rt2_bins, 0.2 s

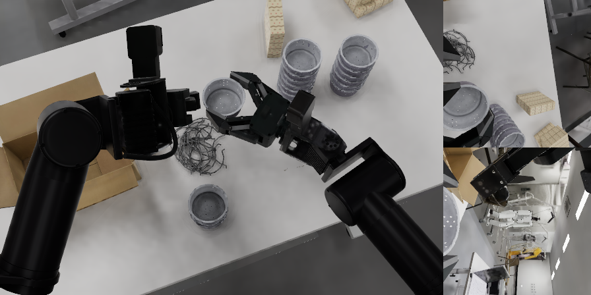R 570 -72 219, 73 69 1, 69 -73 0, 76. L 562 -3 252, 44 -38 -81, -32 -91 26, 25. Camera 152 48 1105, 34 -10 -94, -28 -96 0

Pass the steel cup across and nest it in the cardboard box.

0 127 135 128 128 128 131 99 128 125 128 127 130 127 197
